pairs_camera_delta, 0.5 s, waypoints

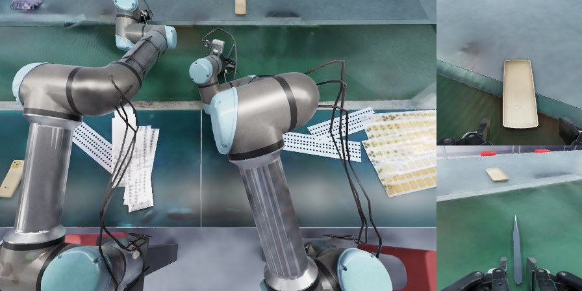R 31 -385 988, 30 -45 84, 93 34 -15, 28. L -394 -575 1042, -24 -24 94, 92 -36 15, 87. Camera 769, -1 -39 -92

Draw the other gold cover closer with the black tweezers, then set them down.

R: position x=+1 y=+1 z=+3 rotation rx=-0.4 ry=+0.0 rz=+0.0 grip=-28 | L: position x=+0 y=+0 z=+0 grip=+1
